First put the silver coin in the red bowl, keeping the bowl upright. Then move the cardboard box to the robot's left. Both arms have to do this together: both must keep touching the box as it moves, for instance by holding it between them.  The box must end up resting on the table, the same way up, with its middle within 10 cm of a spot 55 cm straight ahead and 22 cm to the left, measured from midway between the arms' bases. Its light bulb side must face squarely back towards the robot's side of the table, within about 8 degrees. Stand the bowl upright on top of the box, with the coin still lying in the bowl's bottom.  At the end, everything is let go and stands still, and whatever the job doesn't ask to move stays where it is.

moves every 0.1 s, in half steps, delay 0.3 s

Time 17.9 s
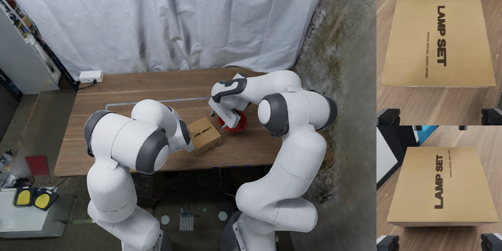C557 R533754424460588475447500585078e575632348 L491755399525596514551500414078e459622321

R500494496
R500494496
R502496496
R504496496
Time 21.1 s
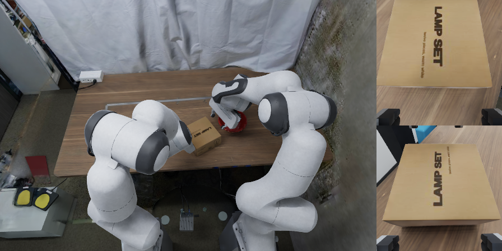C557 R534757424460588476449500586078e576633350 L492757397527595515551500414078e461623323

R484550503 L522564537
R480532503 L524544537
R478520503 L524530535
R478518501 L522522531
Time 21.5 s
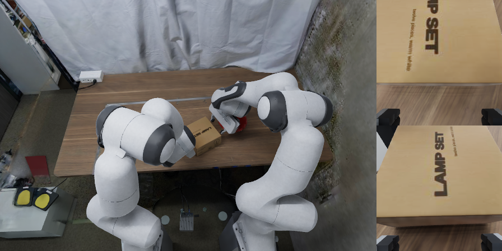C557 R534766422459588476449500586078e577637354 L493766397525596515550500414078e463627329

R476518499 L524518529
R474520494 L526518528
R473522490 L530518528
R467524488 L536518532
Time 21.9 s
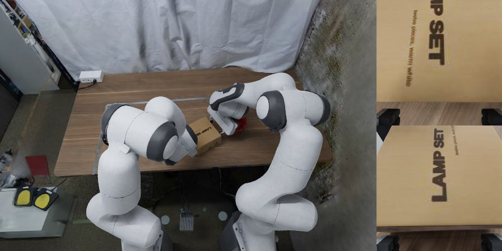C557 R531767422460588475448500586078e576638355 L495767399526595516550501414078e465629332

R459526482 L540516536
R453524477 L546512537
R448522473 L550510539
R448508473 L550496537
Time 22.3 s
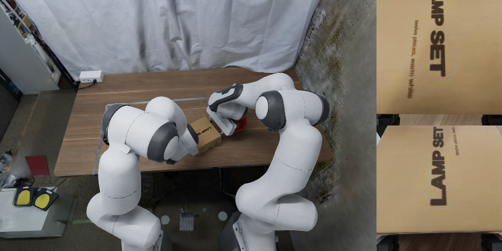C557 R531768422460589477448499586078e576638355 L496766400525595516550501414078e465629331

R446492473 L550482537
R446472471 L550462535
R446452469 L550442533
R446440469496496502500 L550428531500498494500
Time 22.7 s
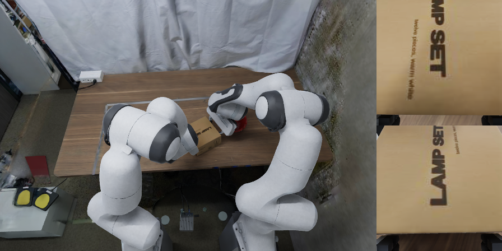C557 R531768423460589478449498586078e575637355 L496766401523596515550501413078e466629331

R444432463494496504500 L548418527502498494500
R444448457490496503500 L549432521502498494500
R445466455488496503500 L549450519502498494500
R445484453488496503500 L549466519
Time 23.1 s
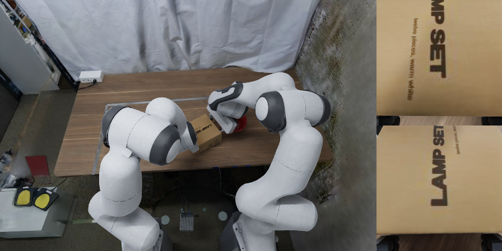C557 R531762424461590481449496586078e575635353 L496761403523596514550501413078e466627328

R443494455488498505500 L547478521
R442496457488498505500 L547482523
R442496459488498505500 L547482525
R442494461490498505500 L548480527
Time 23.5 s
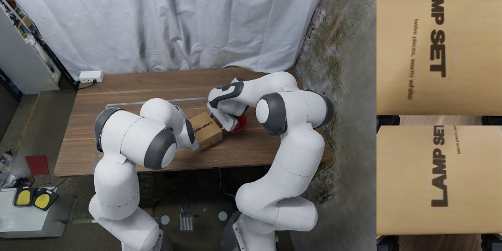C557 R532759424462590481449496586078e574633350 L496757402524596515550501414078e464625324

R444494463490498505500 L548480527
R422492465490500505500 L526480534502504496500
R402492468490502505500 L504478540502508496500
R377490473490508505500 L477478549502514496500
R359488480490512505500 L457476556502518496500
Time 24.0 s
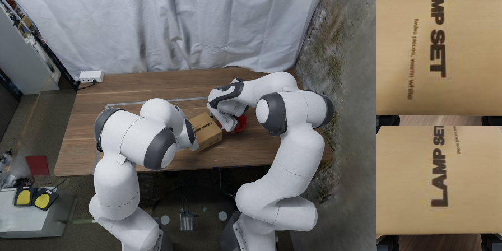C557 R531759423462590481449496586078e574633350 L496758402524596514550500414078e463625325

R349490483492514506500 L448472559502520496500
R347492487492514506500 L446470561504520496500
R348496489492516506500 L450470563504522496500
R352498491492518508500 L454472563502524496500
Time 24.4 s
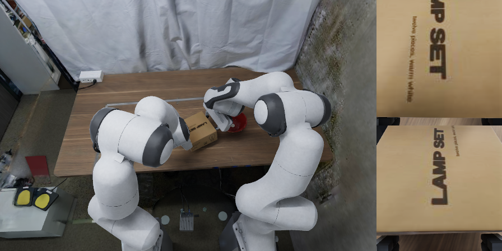C557 R522757424461590483454497589078e571632350 L485758404524596512545500410078e460625326

R352502493492520508500 L456474566502526496500
R350504495491522510500 L456476566502526496500
R348504497491522510500 L454478563502528496500
R346502499491522510500 L454482563500528496500
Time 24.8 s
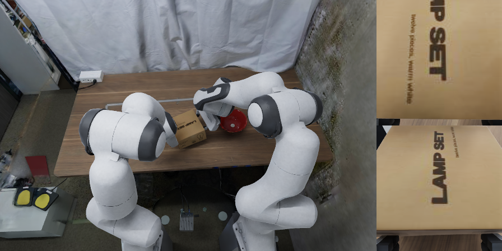C557 R509755424460591487462497593078e566633350 L471757408526596510536500407078e455624327

R344502501491522510500 L454486561500528498500
R344500503491522510500 L456490562500528498500
R343500505493522510500 L456496560498528500500
R343500507493522510500 L459502558496528500500
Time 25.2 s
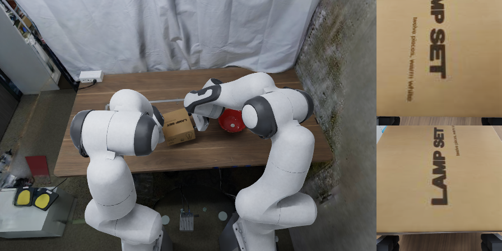C557 R496754425458591491472497596078e562634352 L457754414528596509526501403078e450624328

R341500509493522510500 L459506556496528500500
R341500511494520508500 L459510554494526500500e473528550
R341506513496518508500 L459520552494524502500e469532554
R341512517496516508500 L461530550492522500500
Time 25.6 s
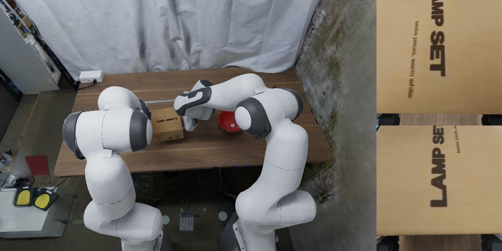C557 R484754426457590495483498598078e556637354 L443751419529595508516503401078e445625330

R355534517498510508500 L475552543492516498500
R371550516498506508500 L494570538492512498500
R395548514498504508500 L516568531492510498500
R411542511498504508500 L532562528494512498500
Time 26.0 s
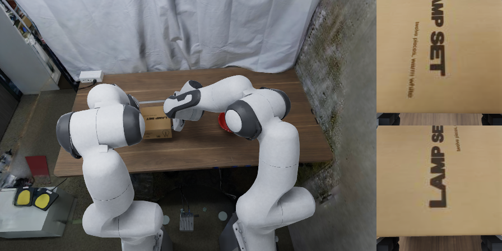C557 R470755428456590497490499599078e550641356 L429752423528596506509504400078e440627334

R419530509498504506500 L541556526496512498500e471536544
R423518507500504506500 L545548525496512498500e472532536
R500500500500500500500 L500500500500500500500
R500500500 L500500500
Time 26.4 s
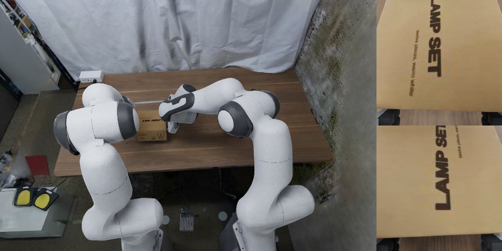C557 R466763429456590496490500600078e546647360 L425758424528596505509502400078e435630338

hold
R494498496 L496502496
R492498496 L496504496
R492498496e496500498 L494506494e520500505
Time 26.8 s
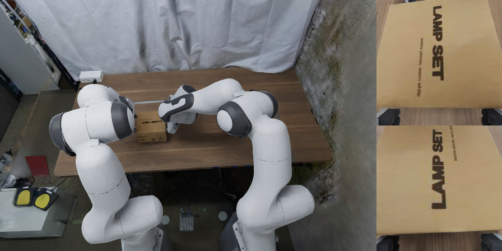C557 R466763430456590496491500600078e546648361 L424757425529595506509504400078e432631338

R494498496e496500498 L494506494496498504500e520502505
R494498496 L494506496
R494498496 L498504498
R494498496
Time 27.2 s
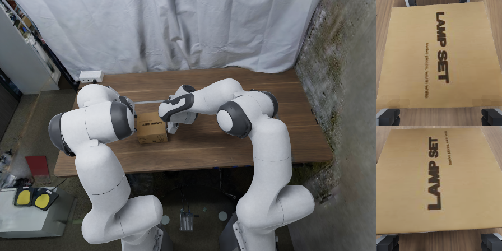C557 R465763429456590496491500600078e546648361 L424758424529596506508503400078e432631337

R494498496
R496500498
hold
hold
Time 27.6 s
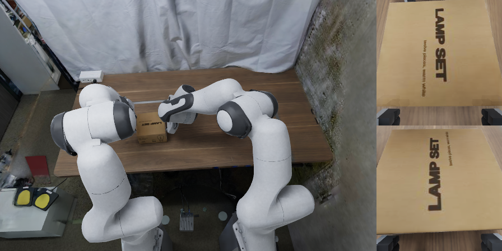C557 R465763429456590496490500600078e545648361 L424758424528596505509502400078e433631338

hold
hold
R524498503 L480496503
R546496505 L460492502
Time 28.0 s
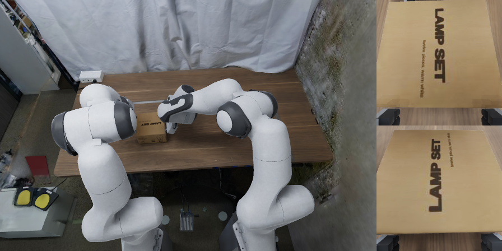C557 R464763429456590496490499600078e546647360 L424758424527596504509502400078e433631338

R574490506 L436480500
R596484508 L420470497
R606474506 L420454499
R604466502 L424444499502502500500
R594464498496502504500 L440426500500496504500
R584462495494506504500 L452414501498492508500
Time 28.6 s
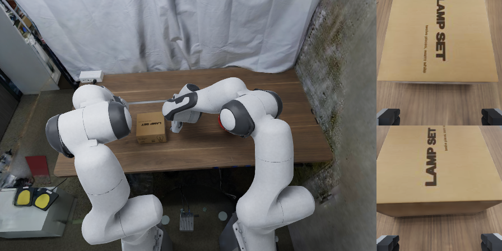C557 R475762431457590497492499600078e550645360 L413755423527596504510501401078e430630336

R562470494494506506500 L468424502497492510500e495476456
R554474493492510506495 L480418501497490512500e503474454
R553478493490512505495 L486414499495486512500
R552480495490514505494 L490410499495486512500
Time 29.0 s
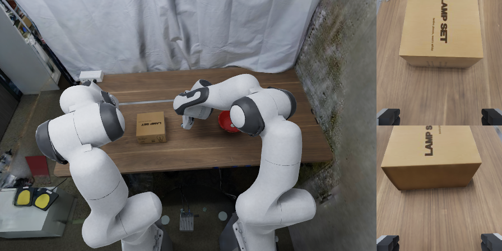C557 R489758433458591497495501600078e557640357 L405745423525597504514501401078e427627331

R564478498486520503494 L494410500495486512500
R572478500484526503495 L498414500495488512500
R578478501482530503494 L500442500498492508500
R580480501482530501495 L502468502498498506500
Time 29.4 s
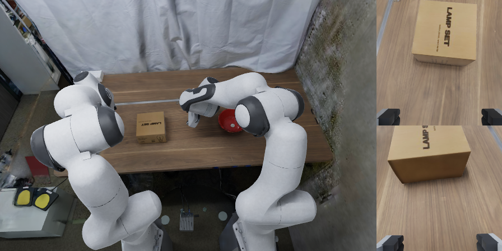C557 R496755433457590496501505600062e560637355 L403732423519598503521499402078e429624324

R578484501482530501495 L502490502
R574486500482530503496 L500502504
R572488500484532503494 L500504504
R570490500484532503500 L500504506
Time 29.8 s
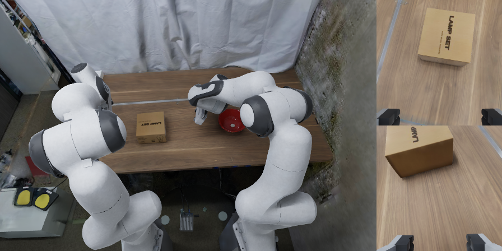C557 R508753435457590495516513598053e563635352 L403725423516599503525499403078e431621320

R568492500482532503506 L500504506
R568492500482532503500 L500504506
R566494500482532503500 L496504504
R566494500484532503500 L494502504
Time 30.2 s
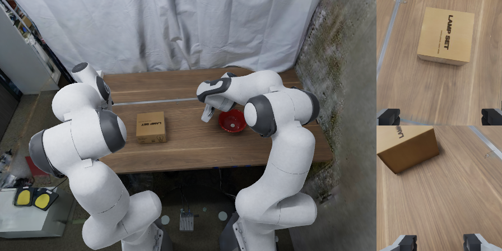C557 R519752436457590495531520593044e566633351 L403725423515599502524499403078e432621320

R564494500484530503500 L494502504
R564494500484530503500 L496504504
R564494502482532505500 L498504504
R564494502482532505500 L500502504
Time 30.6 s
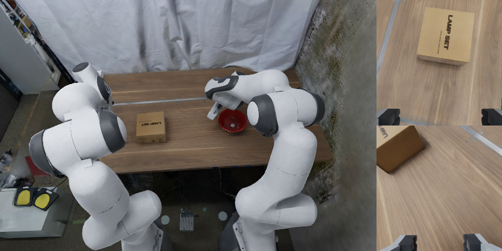C557 R529752437457590494545527585044e568633350 L403725423515599502524499403078e431621320

R562494504484532505500
R562494508484532505500
R562494510484532505500
R561494512484532505500
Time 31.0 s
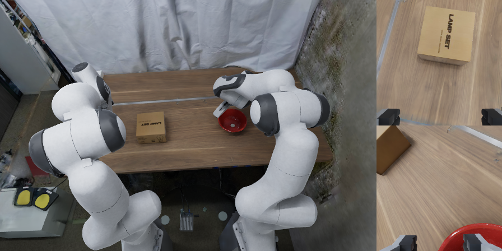C557 R540753437457590493557533575044e571632349 L403725423515599502524498403078e431622321

R561494514484532505500
R563494514484530505500
R563494514484530505500
R565496516484530505500
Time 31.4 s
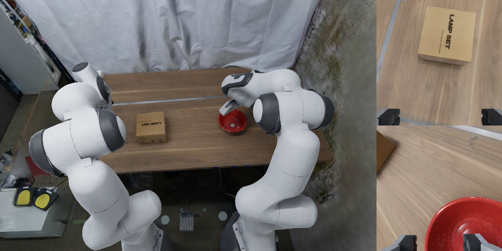C557 R550753438457590492569538562044e573632349 L403725423515599502524498403078e431622321

R567498516484530505500
R569502518484530505500
R573504518484530505500
R577508521484530505500
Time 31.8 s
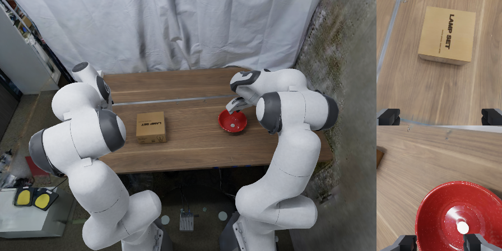C557 R560752438456589492577542548044e576632349 L403725423515599502524498403078e431622321

R553512519488522505500
R547524521490520503500
R539532520490518503500
R537536520490516503500
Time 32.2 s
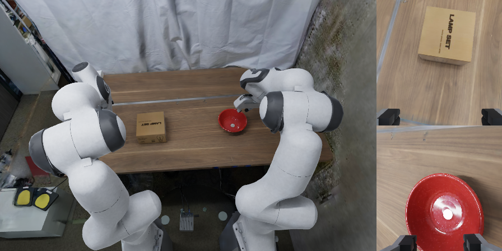C557 R572750439455589492583545532044e578633349 L403725423515599502524498403078e431622321

R531532520492512506500
R523534517494510506500
R515534517494508506500
R509534517494508506500
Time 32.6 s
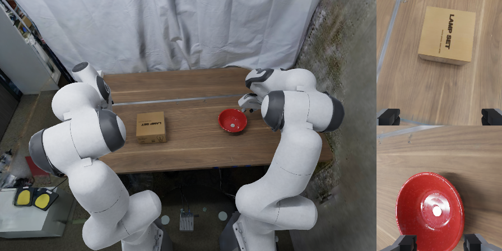C557 R577753439455589492586546524044e580634351 L403725423515599502524498403078e431622321

R505534516496508506500
R505534516496508506500
R505534516496508504500
R507532516498508504500
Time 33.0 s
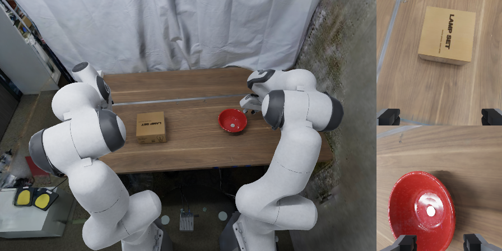C557 R578756440455589491587546519044e581636353 L403725423515599502524498403078e431622321

R505528518500506504500
R505522518500506504500
R505518518502504504500
R503516518502504504500
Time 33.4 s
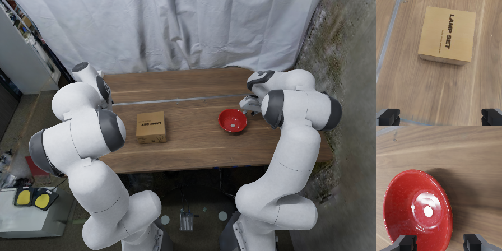C557 R579759439454588490587547516044e581638354 L403725423515599502524498403078e431622321

R503516518502504504500
R503516518502504504500
R503514516
R503512512
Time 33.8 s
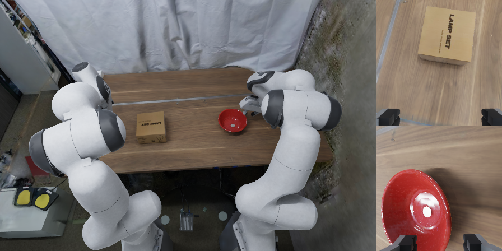C557 R579759440454588490587547516044e581638355 L403725423515599502524498403078e431622321

R502506508
R502502502
hold
R500496498
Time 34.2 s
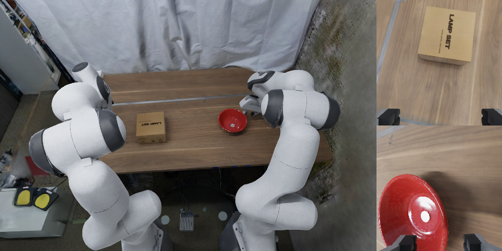C557 R579761442453588491587548514044e582640356 L403725423515599502524499403078e431622321

R498496498
R498496498
R498496496
R498496496
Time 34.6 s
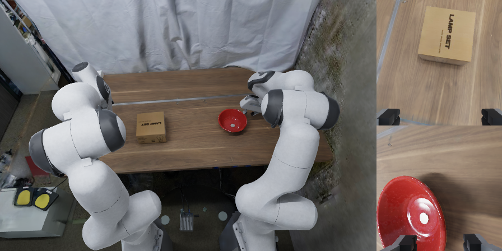C557 R579762442452588492586548514044e582641357 L403725423515599502524499403078e431622321

R498496496
R498496496
R498496496
R498496496
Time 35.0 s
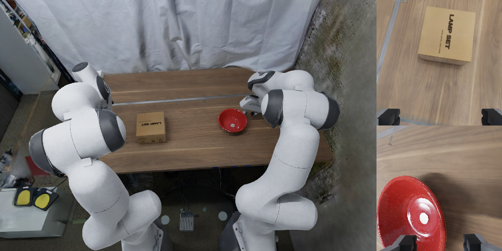C557 R579761442452588492586548515044e582640357 L403725423515599502524498403078e431622321

R498496496
R498496496
R498496496
R498498496
R498498496
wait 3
R494518498
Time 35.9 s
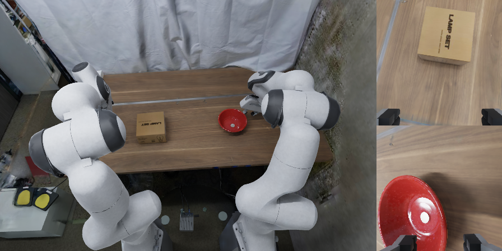C557 R579761442452588492586548515044e582640356 L403725423515599502524498403078e431622321

R488534495
R481554491
R475570490
R478572493
